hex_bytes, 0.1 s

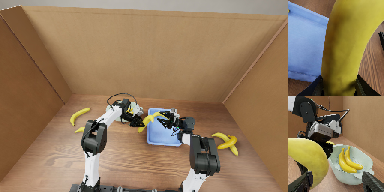R 119 658 442, -92 -6 39, 38 5 92, 58. L 8 731 425, 88 43 -23, -1 -46 -89, 32. Camera 901, 1 72 69, 100 -2 0

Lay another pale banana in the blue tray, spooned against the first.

8187E282280E8148165DE8157F98057F78237FFFFF
